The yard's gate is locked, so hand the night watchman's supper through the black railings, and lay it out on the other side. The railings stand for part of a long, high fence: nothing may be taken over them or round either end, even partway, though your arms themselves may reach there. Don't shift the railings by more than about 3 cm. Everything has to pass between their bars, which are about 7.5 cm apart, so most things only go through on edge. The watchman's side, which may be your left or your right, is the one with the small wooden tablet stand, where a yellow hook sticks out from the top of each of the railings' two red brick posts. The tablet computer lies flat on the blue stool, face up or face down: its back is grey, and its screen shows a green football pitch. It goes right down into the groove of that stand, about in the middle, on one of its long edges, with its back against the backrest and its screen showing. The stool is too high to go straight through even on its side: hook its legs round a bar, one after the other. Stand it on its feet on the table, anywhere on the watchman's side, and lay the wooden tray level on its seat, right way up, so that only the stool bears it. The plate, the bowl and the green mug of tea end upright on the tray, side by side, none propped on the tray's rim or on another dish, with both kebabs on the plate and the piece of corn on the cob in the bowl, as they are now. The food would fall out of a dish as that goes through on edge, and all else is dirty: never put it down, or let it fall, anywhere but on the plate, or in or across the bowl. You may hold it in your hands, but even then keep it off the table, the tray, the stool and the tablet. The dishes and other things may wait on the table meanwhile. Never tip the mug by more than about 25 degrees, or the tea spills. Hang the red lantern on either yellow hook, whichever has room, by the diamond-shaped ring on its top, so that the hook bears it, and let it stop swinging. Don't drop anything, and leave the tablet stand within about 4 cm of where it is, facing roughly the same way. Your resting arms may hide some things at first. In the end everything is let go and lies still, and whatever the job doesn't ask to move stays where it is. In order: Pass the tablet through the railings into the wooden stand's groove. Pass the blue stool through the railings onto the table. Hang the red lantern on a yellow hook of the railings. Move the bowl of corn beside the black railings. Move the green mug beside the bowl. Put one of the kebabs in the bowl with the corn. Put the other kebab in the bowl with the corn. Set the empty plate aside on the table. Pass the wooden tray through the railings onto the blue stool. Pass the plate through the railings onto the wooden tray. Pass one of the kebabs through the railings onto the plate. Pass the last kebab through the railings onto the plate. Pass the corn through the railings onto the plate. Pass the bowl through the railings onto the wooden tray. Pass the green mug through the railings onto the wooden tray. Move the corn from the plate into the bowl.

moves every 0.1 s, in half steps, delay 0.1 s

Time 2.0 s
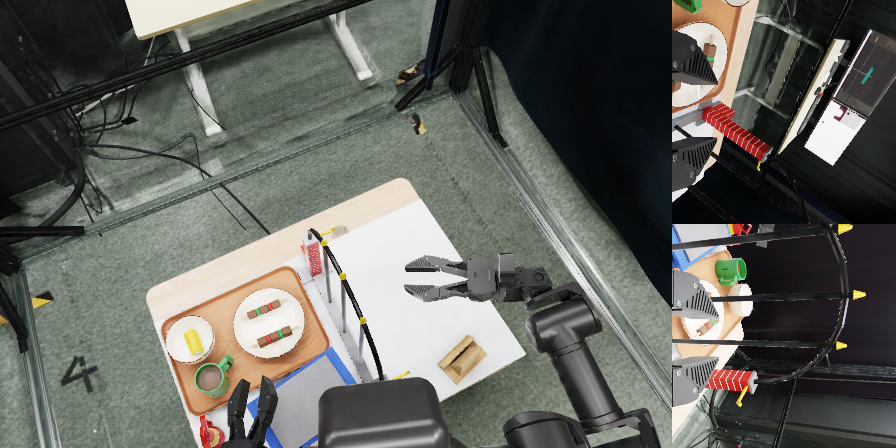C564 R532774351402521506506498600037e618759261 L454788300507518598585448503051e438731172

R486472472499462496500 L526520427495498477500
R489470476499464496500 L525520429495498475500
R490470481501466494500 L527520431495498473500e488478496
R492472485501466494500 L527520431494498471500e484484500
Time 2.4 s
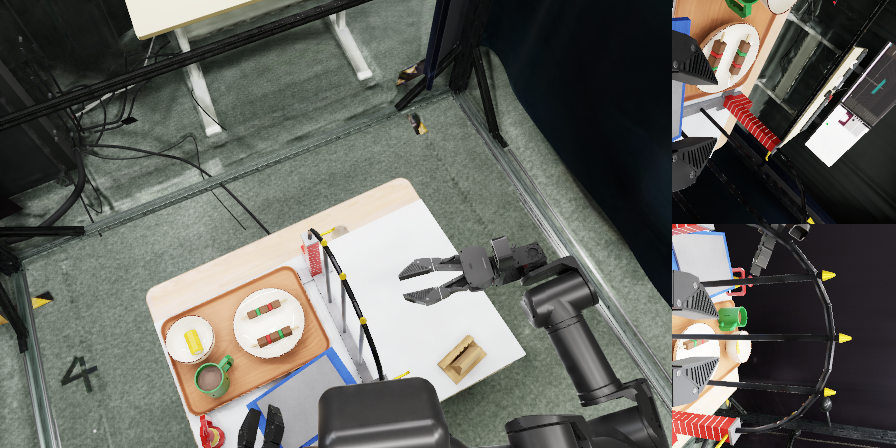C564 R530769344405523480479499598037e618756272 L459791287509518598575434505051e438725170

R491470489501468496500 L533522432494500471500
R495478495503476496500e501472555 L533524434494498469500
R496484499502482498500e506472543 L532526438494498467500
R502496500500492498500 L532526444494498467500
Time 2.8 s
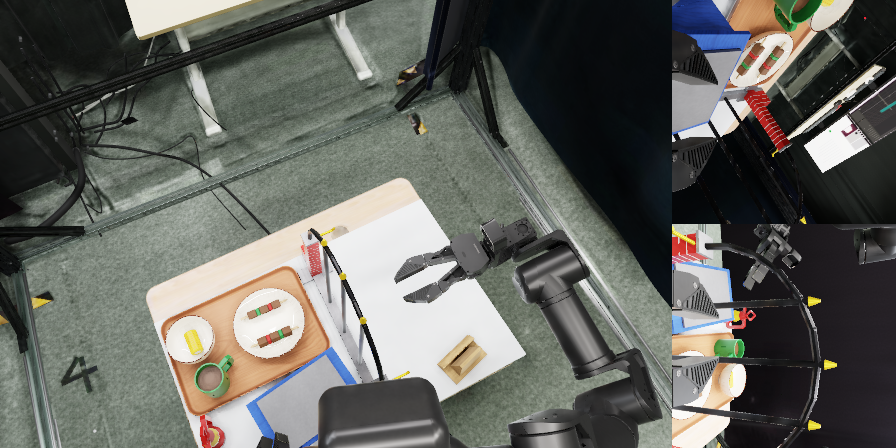C564 R529764341411525461460499591037e617753283 L465795274512519598558419509051e437722170

L531528448494500467500
L532530456494500467500e483510506
Re515480506 L531532466494500467500
Re519476509 L529530478496502467500
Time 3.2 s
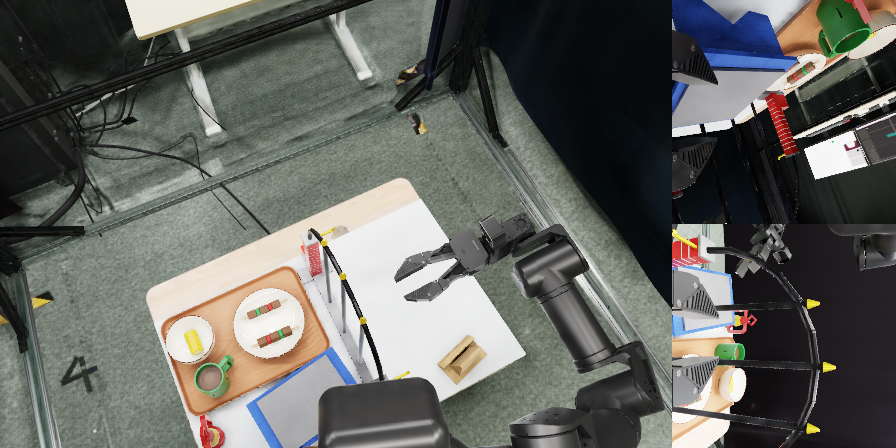C564 R529763341412525459458499591037e618750285 L470801264514520597537408513051e435723170

R504504501 L524528485496502469500
R500500502 L513518494498502482500
L512514500500502486500
L510518501498500484500
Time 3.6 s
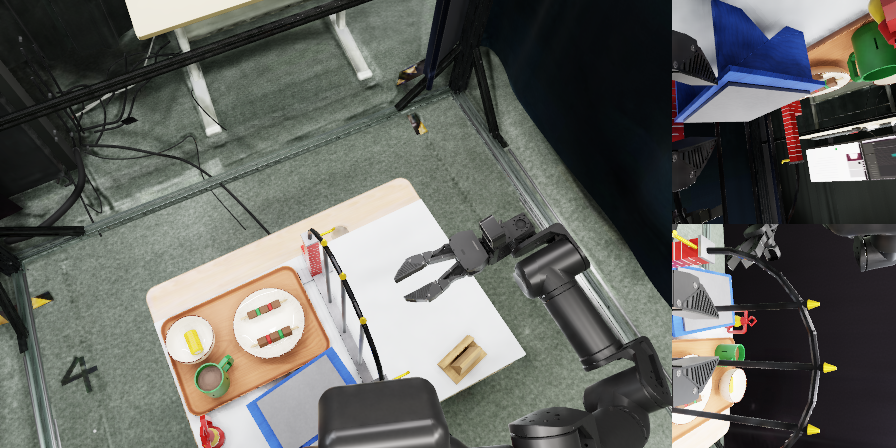C564 R529763341412526459458499591037e620747286 L474806261518519596520403515051e433726172

Re511482506 L510516503498500486500
Re513480508 L508512503500502488500
R504504501 L507512505499502490500
L505512505499502490500
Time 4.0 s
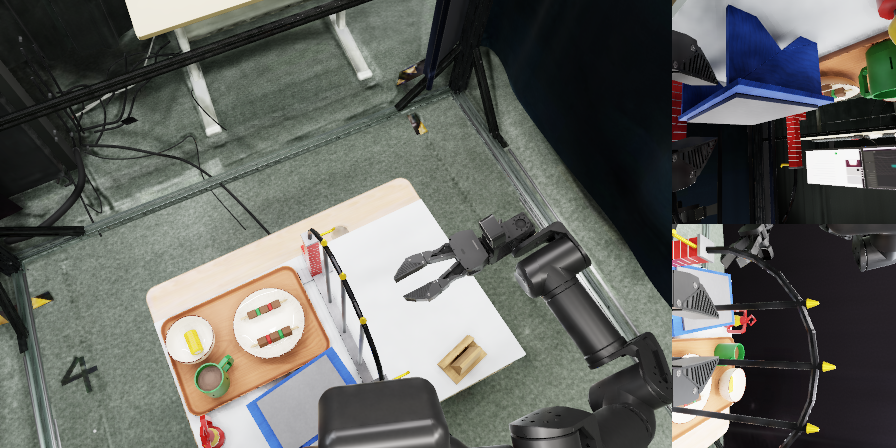C564 R529763342412526459458499591037e621745287 L475809262520518596510402516051e432729173

L505510507499500490500
L503510506501500490500
Re507488505 L503504504
Re507488505
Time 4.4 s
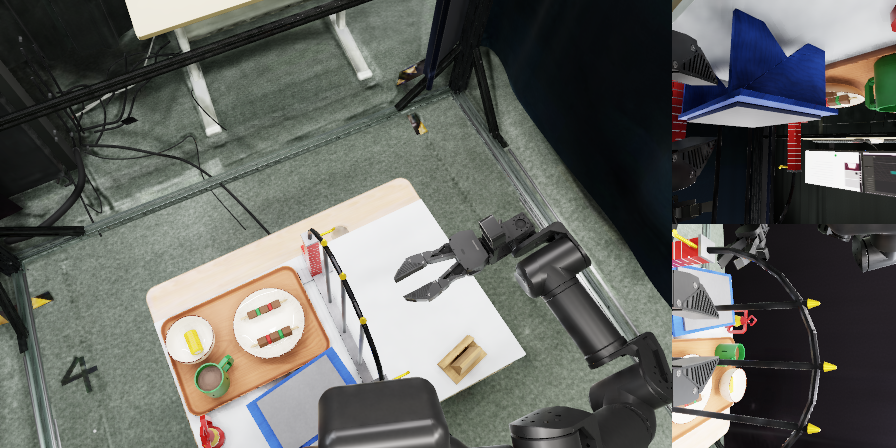C564 R529763342412526459458499591037e621745287 L476811263521517596504401516051e432731174

hold
hold
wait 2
L507512505494500497500
L515522512491498493500
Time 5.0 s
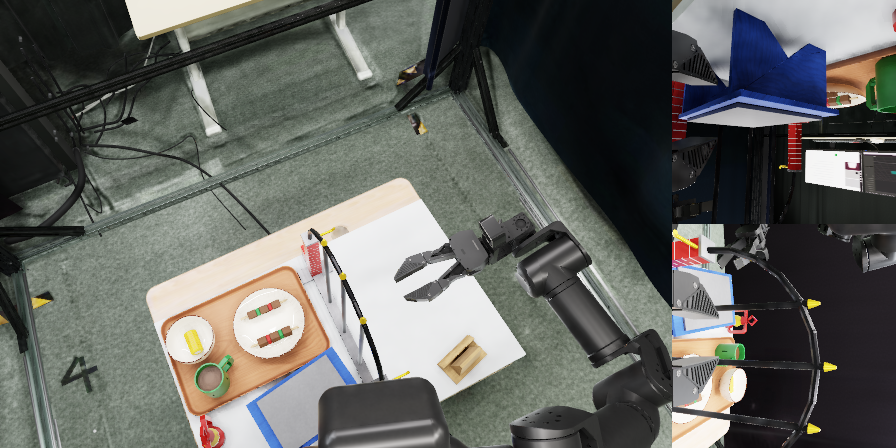C564 R529763342412526459458499591037e622744288 L476811263522517596503402517051e432732174

L516526530498498498500
L516528546507500505500
L514520560505500505500
L515508567
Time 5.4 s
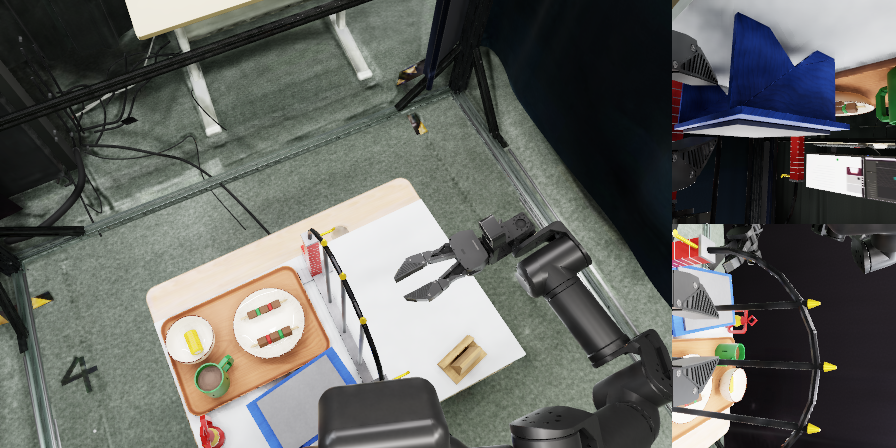C564 R529763342412526459458499591037e622744288 L480817269522518596503402517051e435738176

L517498571
L515496573
L513496568
L513496558
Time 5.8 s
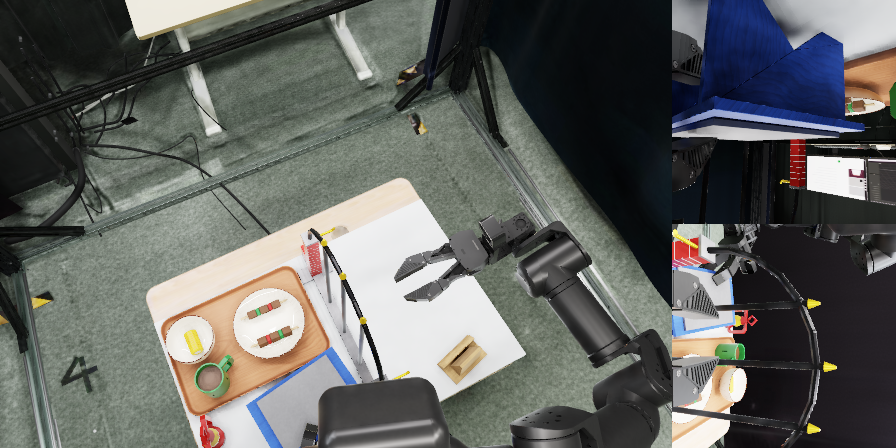C564 R529763342412526459458499591037e622744288 L483818282522518596504402518051e437744179

L510496546
L507496537
L506498531
L507498525
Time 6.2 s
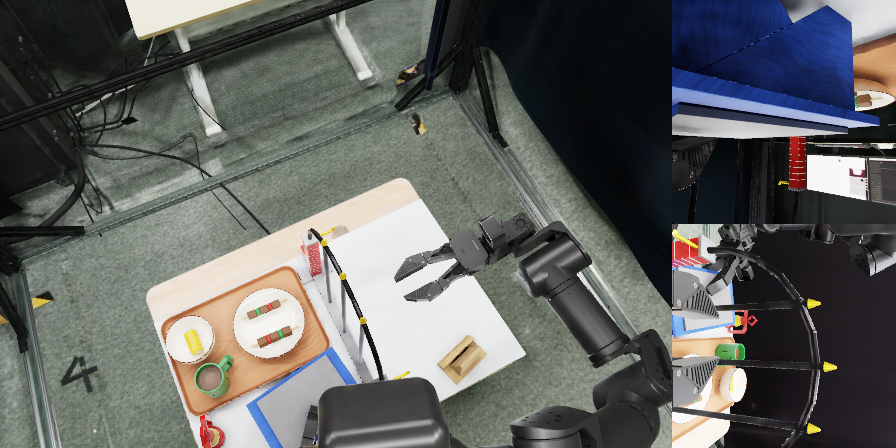C564 R529763342412526459458499591037e622744288 L484818291522518596504402517051e438749182

L504498519
L503504508e492512511
L499510504e492512511
L502514500
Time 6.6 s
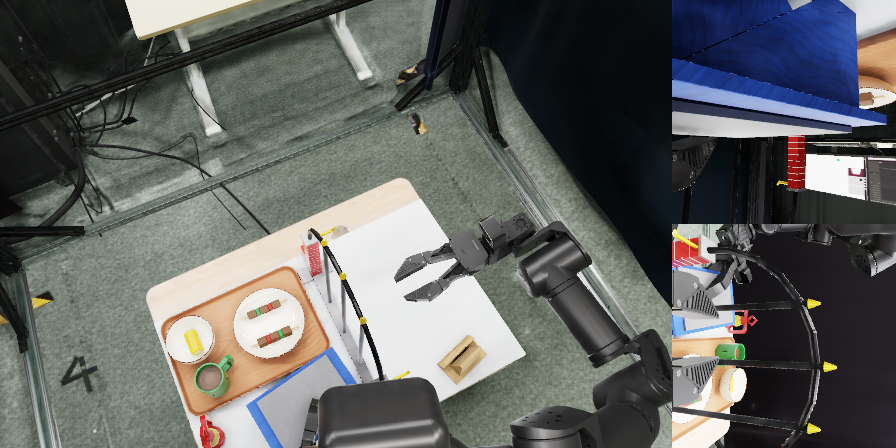C564 R529763342412526459458499591037e622744288 L485818294521517596503401517051e439751183

L500514500
L500516500
L500516498
L500514498
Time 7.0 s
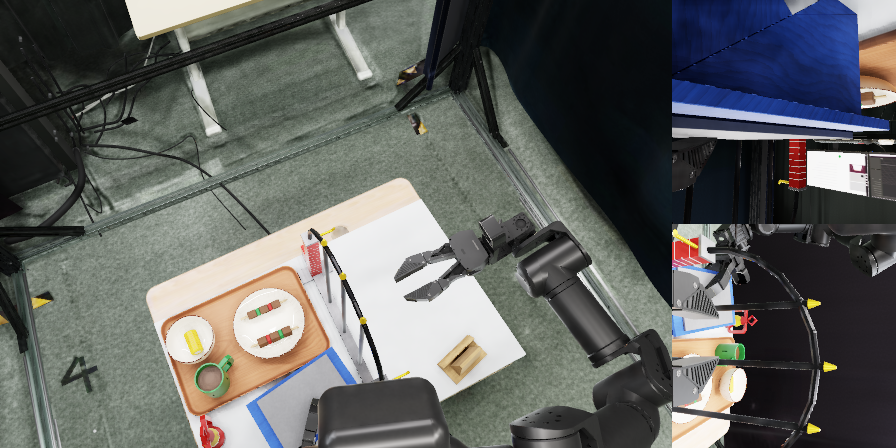C564 R529763342412526459458499591037e622744288 L485819294522515596503401515051e438752185

L499514496
L499514496
L499514496
L499514496
L499514496
L499514496
L500516482
L504518468
L506518454
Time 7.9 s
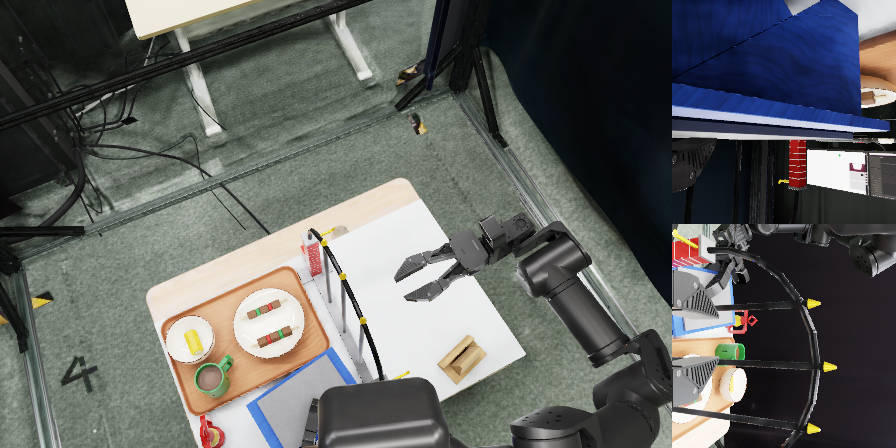C564 R529763342412526459458499591037e622744288 L485819294521515597503401514052e439752184

L509516449494500501500
L509516447494500501500
L509516449494500501500
L507518450494500501500e495488491
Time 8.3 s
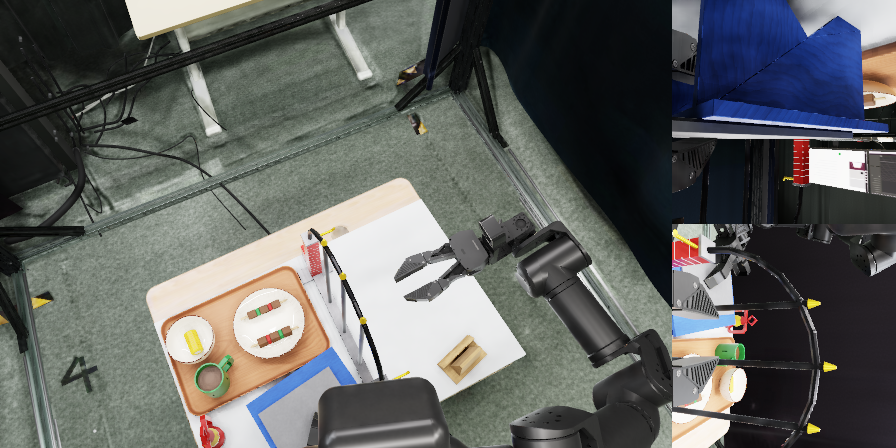C564 R529763342412526459458499591037e622744288 L487819286521514597504401514051e440750182

L506516452494500499500e495488493
L504508466494502499500
L503500480492502501500
L499494490494500501500
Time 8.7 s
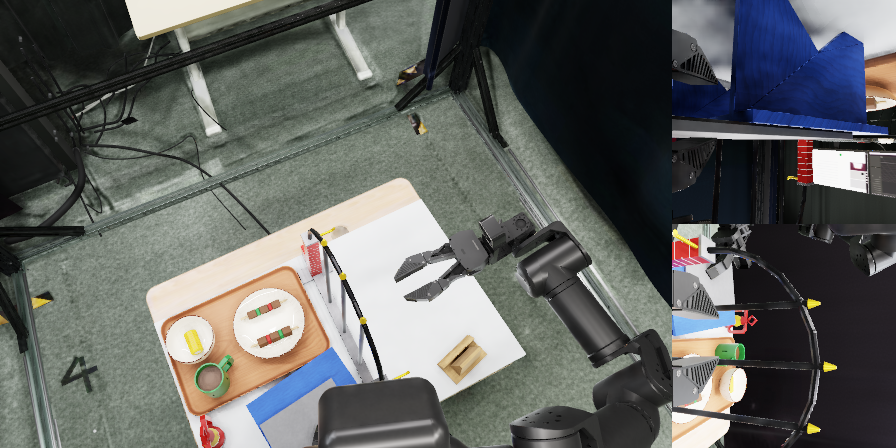C564 R529763342412526459458499591037e622744288 L488819280522516596503401515051e439748181

L499486494
L501486494502504498500
L501492490504508499500
L502494484508514497500
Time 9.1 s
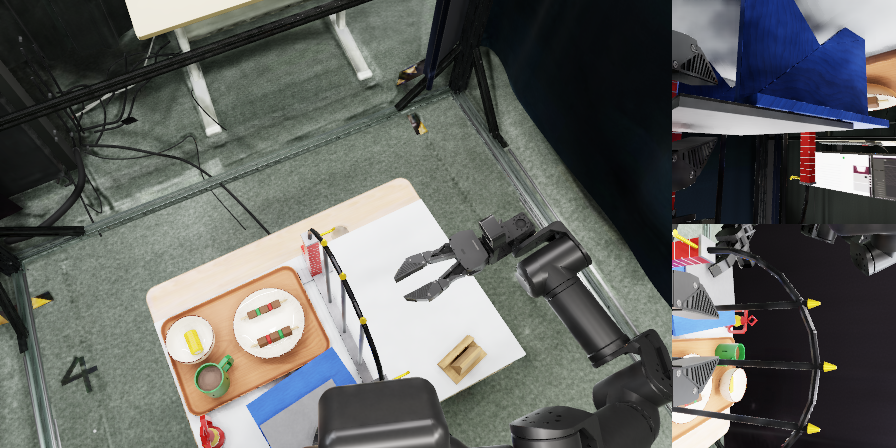C564 R529763342412526459458499591037e622744288 L488817279524516596503401516051e436746180

L501494480513518496500
L498500488508512499500
L497500490506512499500
L502494488506512497500
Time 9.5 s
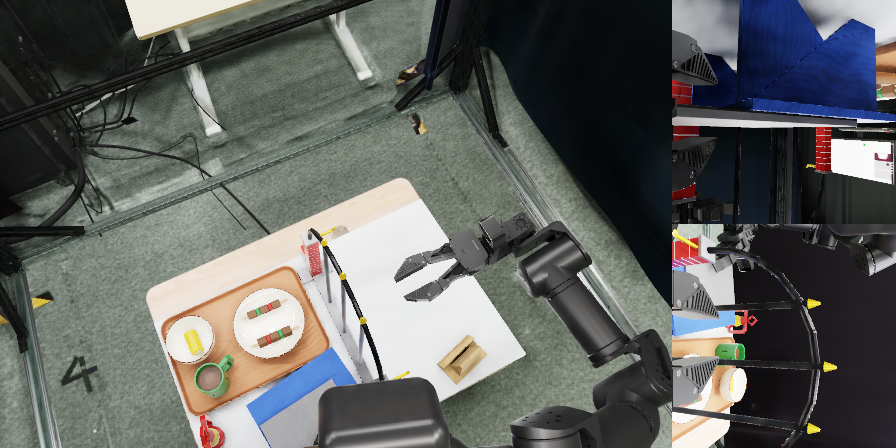C564 R529763342412526459458499591037e622744288 L489815276534509594502400509051e431746182

L500498488506512499500
L502496488506512497500
L500496488508512497500
L499500494506508499500
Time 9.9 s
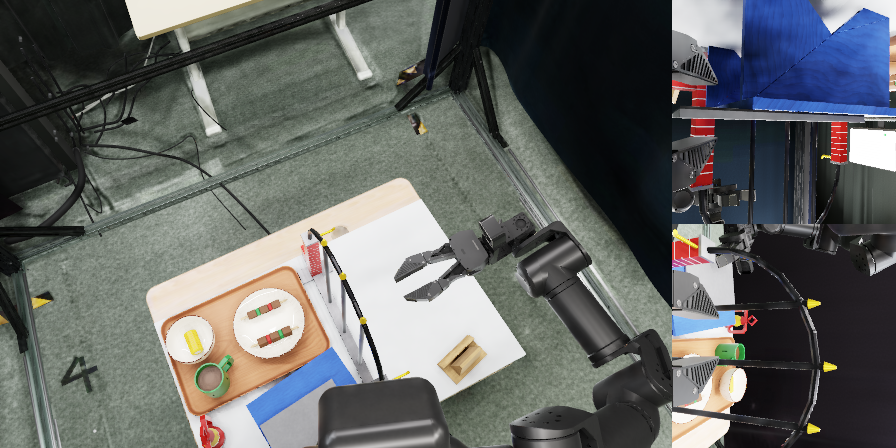C564 R529763342412526459458499591037e622744288 L489814273542503591500400503051e427746184

L499502496502506500500
L499498494504506501500
L499498496
hold
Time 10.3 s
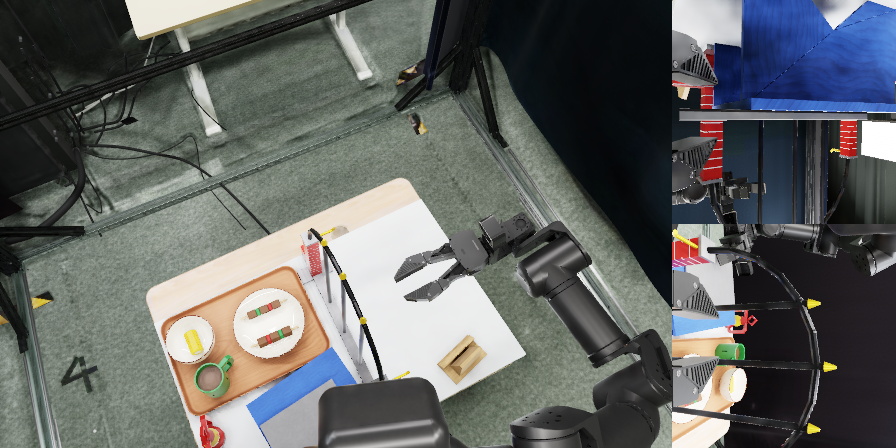C564 R529763342412526459458499591037e622744288 L489814271546500589500400500051e424746185

hold
hold
R502500514498500500500 L500500500500504500485
R502500529496500501500 L502498500500506500485
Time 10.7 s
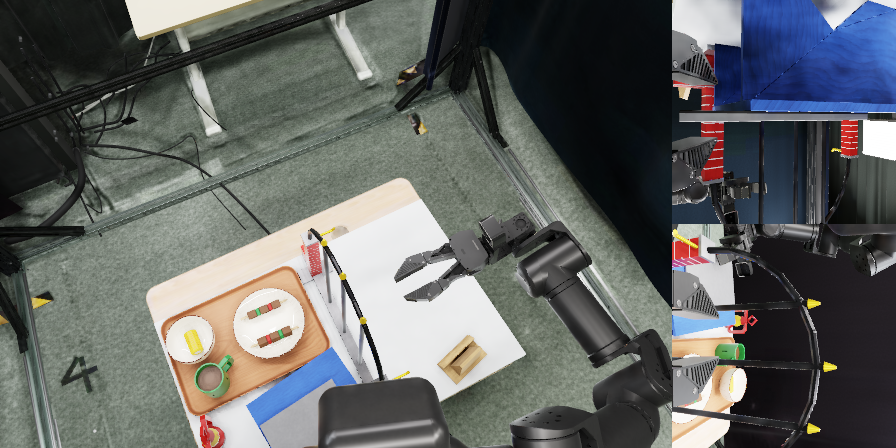C564 R529763342412526459458500591037e622744288 L489814271547500588500400500049e424746186

R483512538492502503500 L500498502500504500460
R465524540488504502500 L500498502500502500460
R457530533490502503500e459514535 L500500502500500500470
R458528527492502501500e462510531 L500500502500500500489
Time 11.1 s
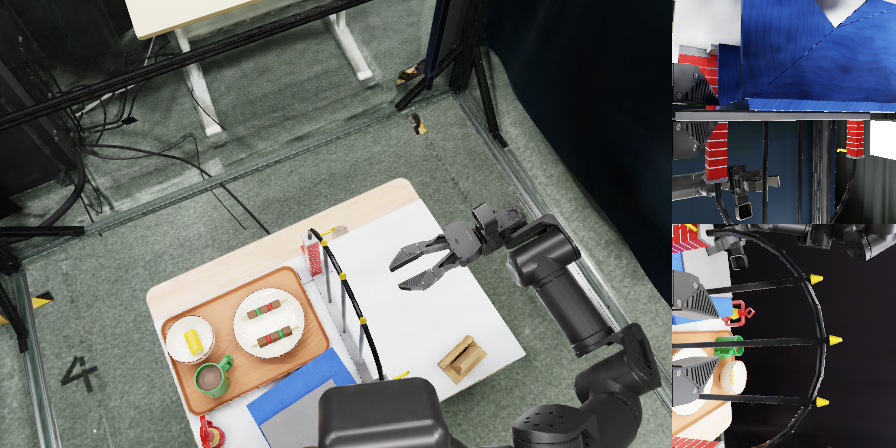C564 R526767349411522460460504591037e616747293 L490813271549500587500400500009e422746186

R462526525 L498504502498498500495
R462520525 L498504502498498500495
R469494524506496501500 L498486502500500502495
R473470523512494500500 L499466504
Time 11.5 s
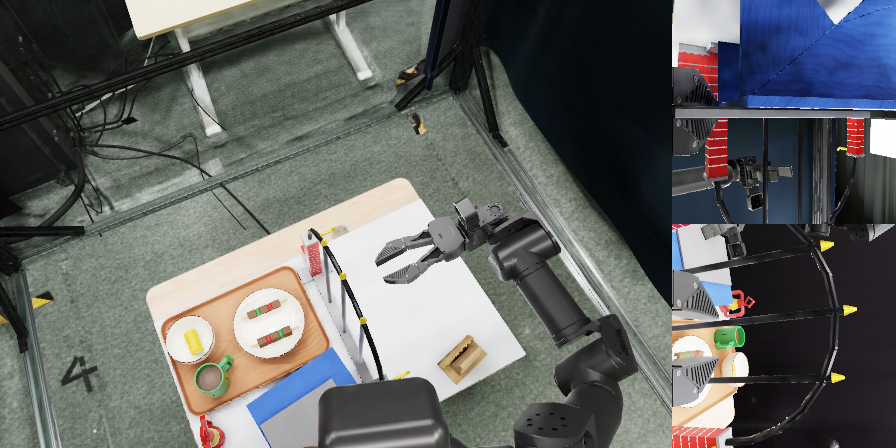C564 R519771355411522460460507592037e609748299 L490813271549500587500400500006e422746186

R479458519514496500500e496474528 L498448518511506511495
R482460512510496499500e503472523 L500442534519512521494
R488478502506496497500 L487446551523512525494
R486488498 L485450556523512525495
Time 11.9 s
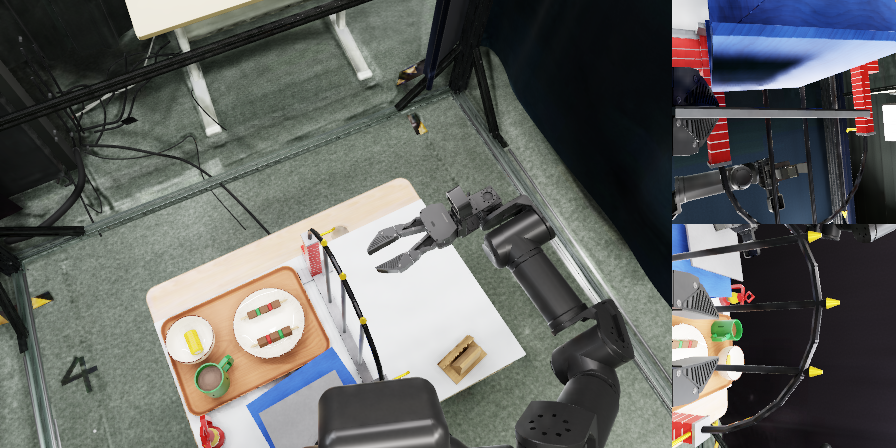C564 R515764358412525459458500591037e607745303 L489804276555499584510401492006e416743188

R490500497 L478456560523512527495
R496502497 L474456561525512527494
L470458561525512525494
L466460562525512523494
